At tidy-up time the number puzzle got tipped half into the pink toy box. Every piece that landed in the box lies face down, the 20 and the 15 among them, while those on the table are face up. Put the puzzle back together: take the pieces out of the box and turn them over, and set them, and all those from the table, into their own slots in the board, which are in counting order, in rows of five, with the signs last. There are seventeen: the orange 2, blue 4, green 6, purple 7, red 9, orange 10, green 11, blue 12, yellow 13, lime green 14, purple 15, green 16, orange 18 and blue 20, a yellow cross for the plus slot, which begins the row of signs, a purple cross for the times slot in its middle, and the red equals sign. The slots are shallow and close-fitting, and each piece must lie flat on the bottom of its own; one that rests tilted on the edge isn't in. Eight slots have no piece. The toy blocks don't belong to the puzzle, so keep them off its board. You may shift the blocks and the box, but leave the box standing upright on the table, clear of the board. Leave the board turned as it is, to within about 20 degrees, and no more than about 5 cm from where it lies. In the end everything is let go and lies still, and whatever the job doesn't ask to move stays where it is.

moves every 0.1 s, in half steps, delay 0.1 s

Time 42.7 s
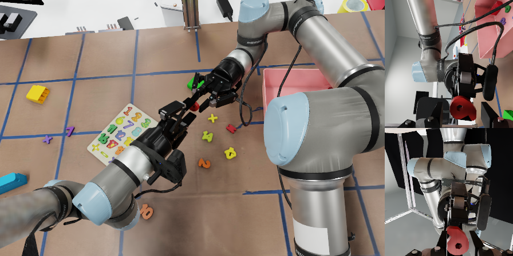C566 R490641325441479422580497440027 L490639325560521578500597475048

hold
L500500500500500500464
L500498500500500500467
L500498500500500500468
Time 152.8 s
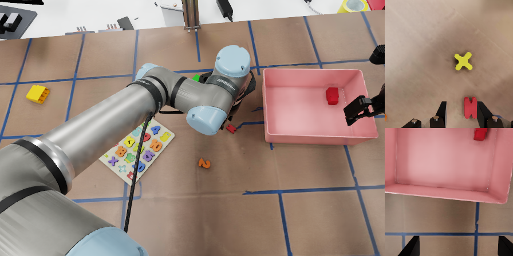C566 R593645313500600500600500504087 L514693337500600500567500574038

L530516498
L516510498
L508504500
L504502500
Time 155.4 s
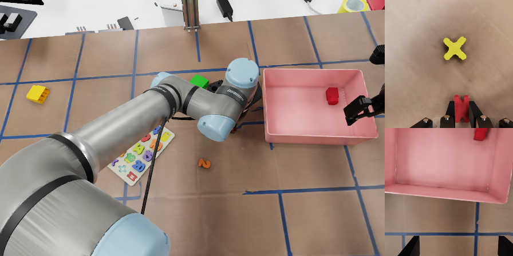C566 R593645313500600500600500504087 L519703337500600500564500577019

L448444473
L405444453
L369450434500498500490
L341460422
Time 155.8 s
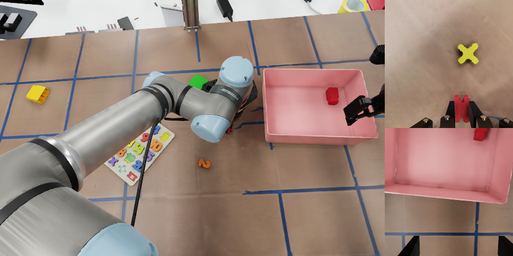C566 R593645313500600500600500504087 L513699334499600500564501577019

L323470412
L313478408500496500490
L309484404
L307490402
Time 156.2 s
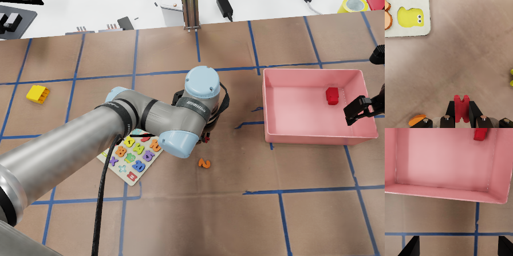C566 R593645313500600500600500504087 L493695324499600499563501578019

L307494402502496500490
L307498402
L307502402
L311506404502496500490
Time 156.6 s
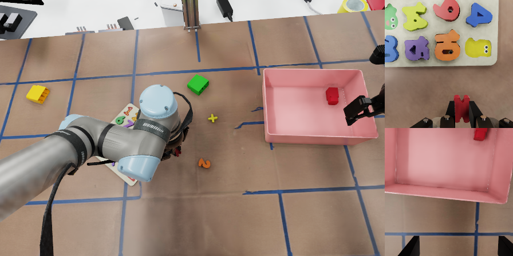C566 R593645313500600500600500504087 L469695313499600499562501579019

L315512406
L337518416
L357524426
L397528447
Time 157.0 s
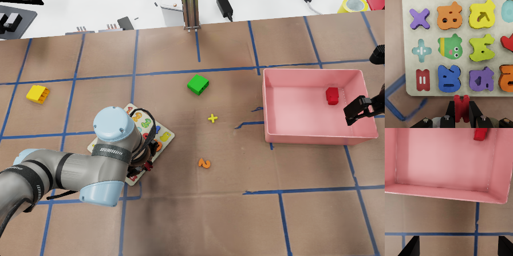C566 R593645313500600500600500504087 L447696302499600500560501580019

L428530463
L458522480
L478514490
L490506496
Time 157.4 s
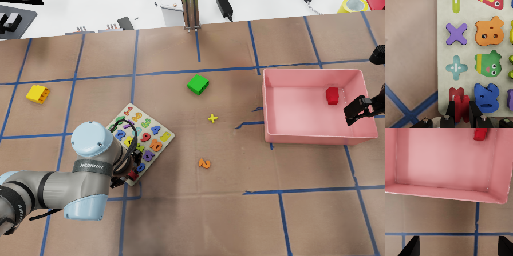C566 R593645313500600500600500504087 L437700296499600500560501580019

L496502498
hold
hold
hold
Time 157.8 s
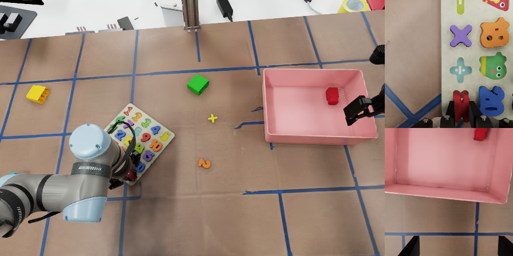C566 R593645313500600500600500504087 L436700296499600500560500580019

hold
L498500502
L494502502
L494506502
L494508502
L496510500
L498510500
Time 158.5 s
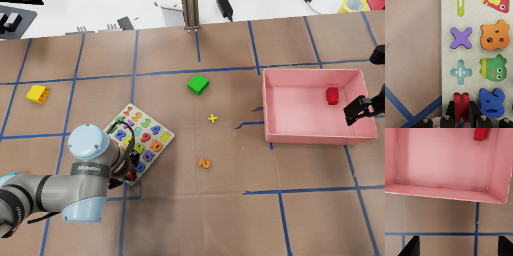C566 R593645313500600500600500504087 L435701296499600501560500580019

L500508500
L500506500
L500506500
L500504498
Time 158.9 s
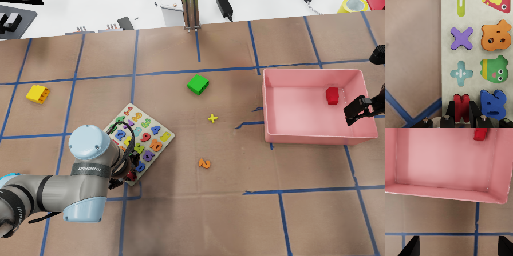C566 R593645313500600500600500504087 L435701296499600501560500580019

L500504498
hold
L500504500
hold
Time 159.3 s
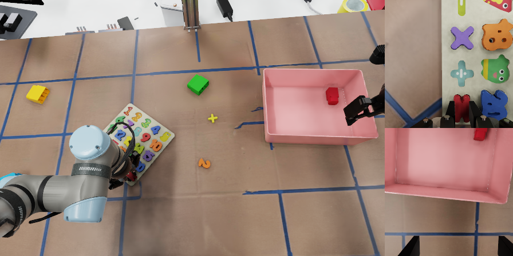C566 R593645313500600500600500504087 L435702296499600500560500580019

hold
hold
hold
hold
L500500500500498500514
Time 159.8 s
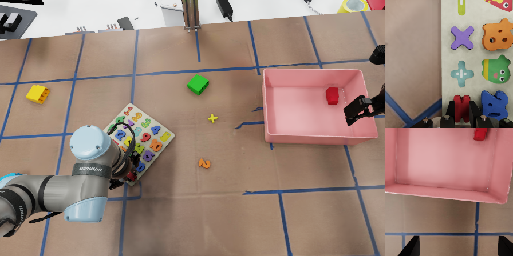C566 R593645313500600500600500504087 L435702296499600500560500580019

L500498500500498500506
L500498500500498500506
L500498500500500500506
L502484500
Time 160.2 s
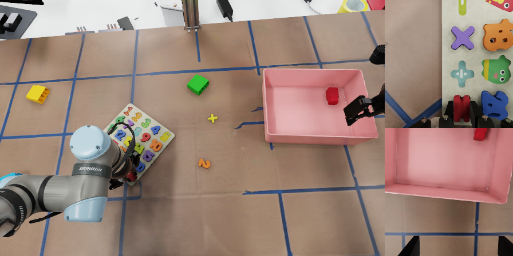C566 R593645313500600500600500504087 L435702296499600500560500580024

L502470500
L538450506500494500515
L574436513500490500515
L626438519500482500515
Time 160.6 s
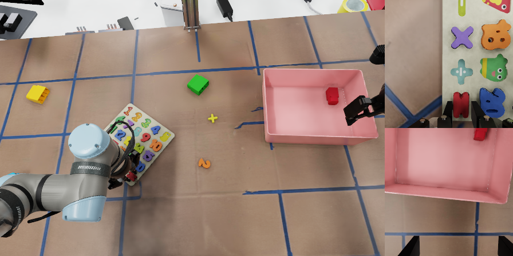C566 R593645313500600500600500504087 L436700296499600500559500581024

L668444526500476500515
L700458528500470498500
L718472530500468498500
L726484531500468498500
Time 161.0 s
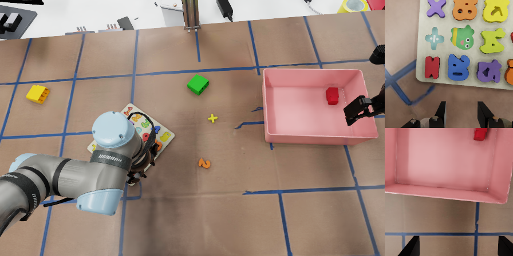C566 R593645313500600500600500504087 L454693299500600500551500586040

L730494529500468500500
L710506526500470500500
L688514522500474500500
L642524516500480500500
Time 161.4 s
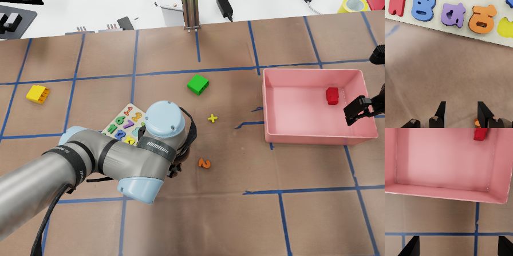C566 R593645313500600500600500504087 L480691303500600500539500592040

L600530511500486500500
L562526507500492500500
L536518502
L520512502
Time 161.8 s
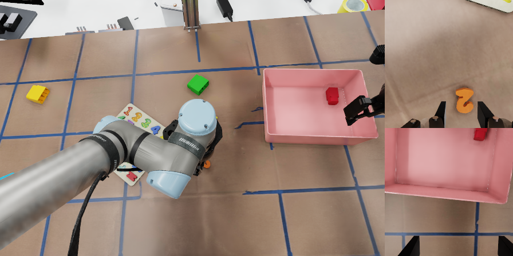C566 R593645313500600500600500504087 L494694305500600500533500595040

L510506500
L506504500
hold
hold
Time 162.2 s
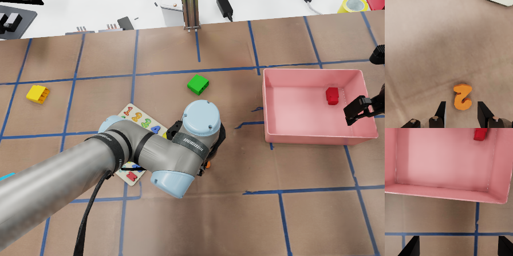C566 R593645313500600500600500504087 L496695305500600500532500595040

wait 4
L496516504500498500500
L494534506500496500500
L494546508
L492554506
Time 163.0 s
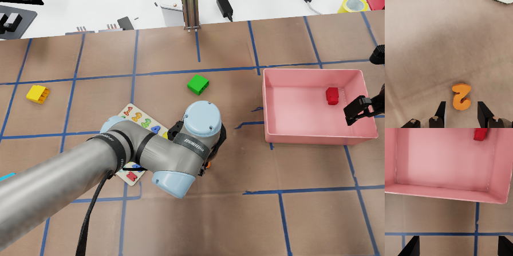C566 R593645313500600500600500504087 L496697305500600500532500595040

L494544504
L496534502
L496520500
L496512500
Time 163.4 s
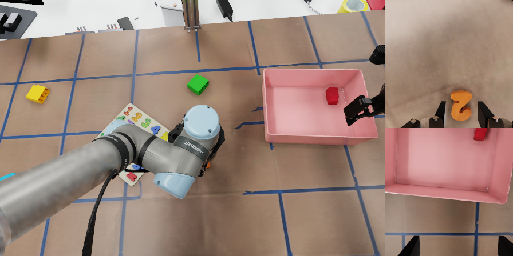C566 R593645313500600500600500504087 L496702306500600500531500595040

L498506500498498500460
L498502500498498500460
L498502500500498500460
hold
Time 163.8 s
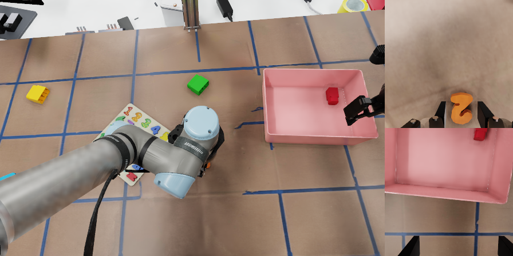C566 R593645313500600500600500504087 L495703306500600500530500595033

L500498500500500500473
L500498500500500500475
L500498500500500500475
L500486500500500500475
L498474500
L478458516500488500490
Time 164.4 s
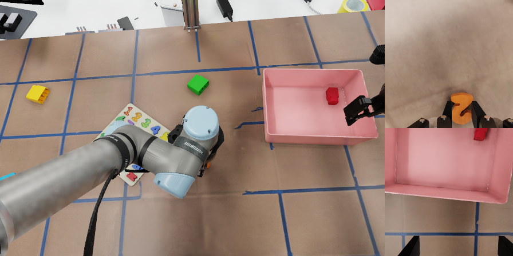C566 R593645313500600500600500504087 L495703306500600500530500595025

L458444534500476500490
L419446561500454500490
L387452585500434500490
L363462602502420500490
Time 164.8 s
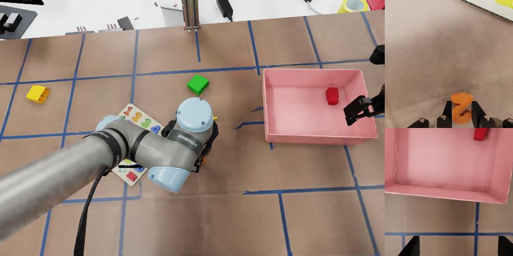C566 R593645313500600500600500504087 L490698309500600499521501598025

L347472612502412500490
L339482618502406500490
L333488622500404500490
L331496624500402500490
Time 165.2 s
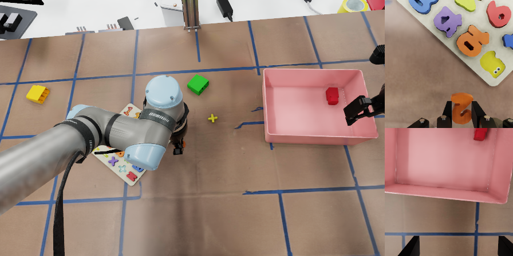C566 R593645313500600500600500504087 L475695320500600500491500600025

L329502624500402500490
L331510622500404500490
L335514618500406500490
L353522606500418500490
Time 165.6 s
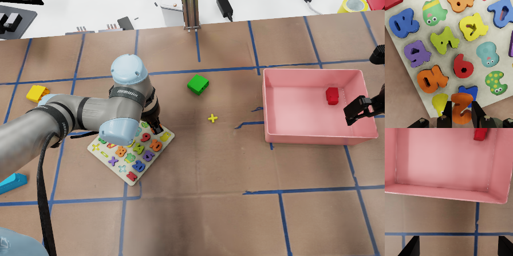C566 R593645313500600500600500504087 L452694337500600500447500585025

L371528593500428500490
L407532567500448500490
L435534545500464500490
L464526528500478500490
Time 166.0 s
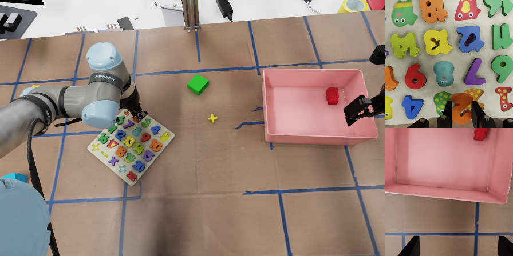C566 R593645313500600500600500504087 L437697348500600500424500565025

L480518516500488500490
L490510510500494500490
L496506506
L498502504
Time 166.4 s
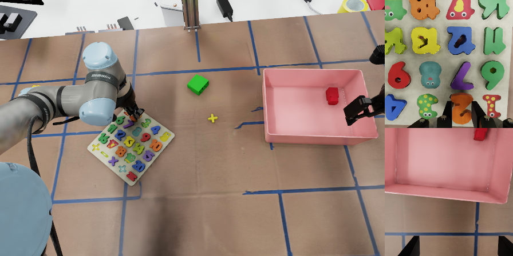C566 R593645313500600500600500504087 L433700351500600499420500559025

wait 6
L506502500
L510502500
L510506500
L508510500
L506510500
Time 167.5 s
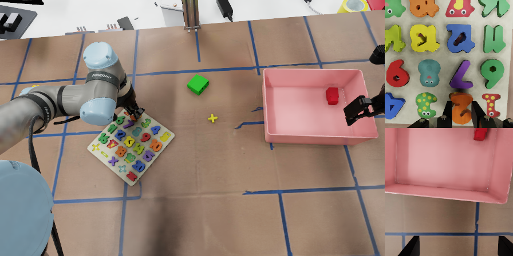C566 R593645313500600500600500504087 L434700351500600500419500559025

L504510500
L502508498
L502506498
L502504498
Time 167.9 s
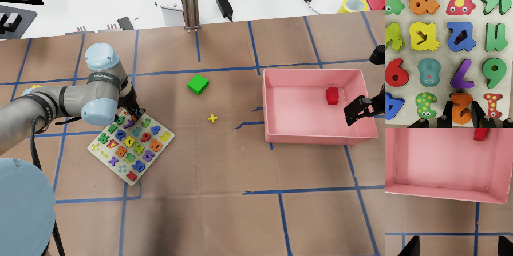C566 R593645313500600500600500504087 L434701352500600500419500559025

L502504498
L502504496
L502504498
L502504498
L502504500
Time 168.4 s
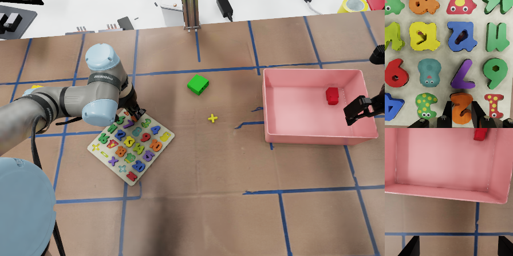C566 R593645313500600500600500504087 L434702351500600500419500559025

hold
hold
hold
hold
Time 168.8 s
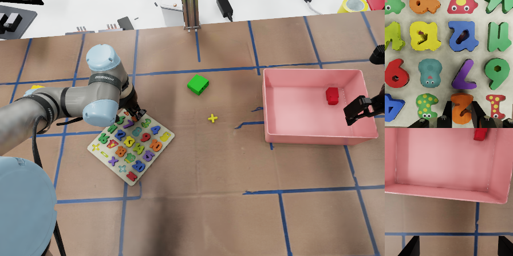C566 R593645313500600500600500504087 L434703351500600499419500559025

hold
L498498500500500500514
L498498500500502500506
L498498500500502500506
L498498500500500500506
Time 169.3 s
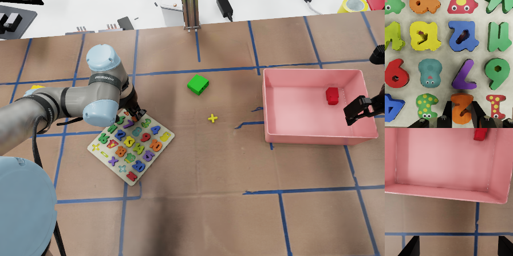C566 R593645313500600500600500504087 L434703351500600499419500559026

L500486500
L500474500
L522456500502484500500
L546442499502470500500
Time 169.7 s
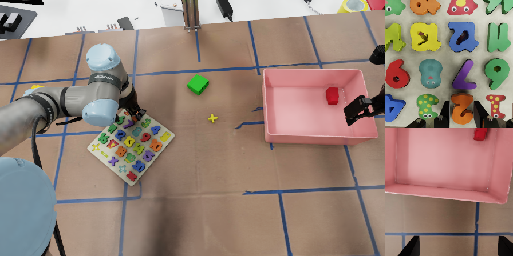C566 R593645313500600500600500504087 L434702351500600499419500559031

L588442497502444500509
L624446493500422500509
L654456492500402500509
L672464490500390500509
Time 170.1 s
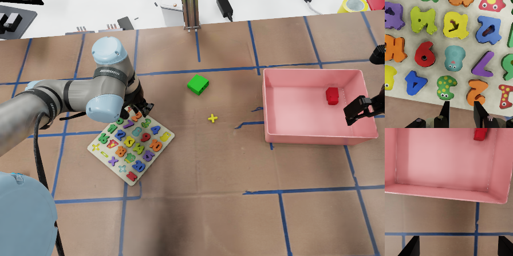C566 R593645313500600500600500504087 L443695351500600500409500542034

L684474490500384500500
L688484488500380500500
L692492488500378500500
L692496488500378500500
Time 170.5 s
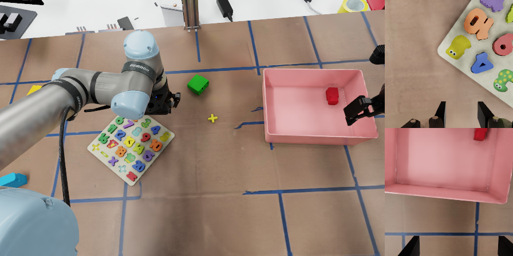C566 R593645313500600500600500504087 L464691350500600500400500496040

L688502488500380500500
L684506488500382500500
L662512488500396500500
L644518490500408500500
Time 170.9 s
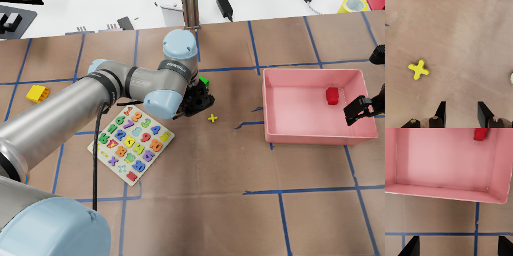C566 R593645313500600500600500504087 L487691349500600500415500448040

L606524491500432500500
L576528493500452500500
L546524495500470500500
L526518496500484500500
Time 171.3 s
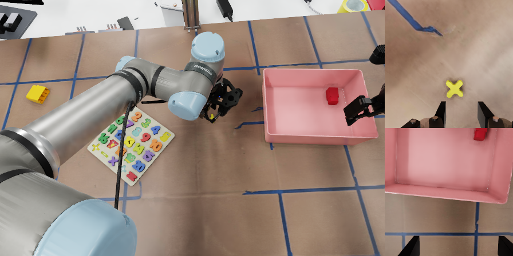C566 R593645313500600500600500504087 L501693348500600500435500424040

L514512498500492500500
L508506500
L504504500
L504502500
